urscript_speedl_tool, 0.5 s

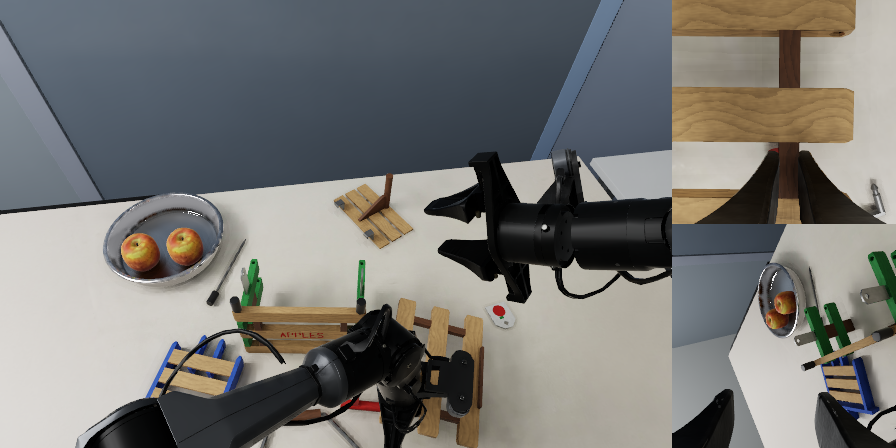R 118 371 311, -67 53 52, 37 84 -39, 44. L 110 673 220, 27 96 0, -23 6 -97, 11. Camera 746, 0 76 65, 100 0 0

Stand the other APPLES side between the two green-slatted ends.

speedl(in_tool([-0.029, 0.011, 0.025, 0.08, -0.12, -0.43]), a=5) # right
rq_move(143) # right
speedl(in_tool([-0.098, 0.062, -0.084, 0.05, -0.23, 0.69]), a=5) # left
rq_move(255) # left
